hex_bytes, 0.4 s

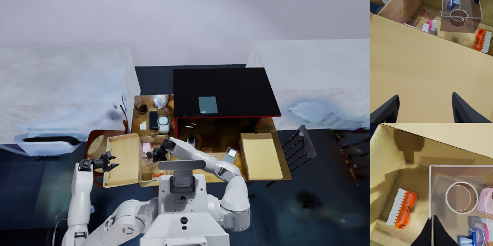R -197 1335 513, -54 80 -26, -42 1 91, 2. L -450 1290 493, 65 65 40, 51 1 -86, 57. Camera 1491, 1 85 53, 100 -1 0

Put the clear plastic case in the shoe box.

6607BBA7F7AB7A088EFFF8008008008008008005AC
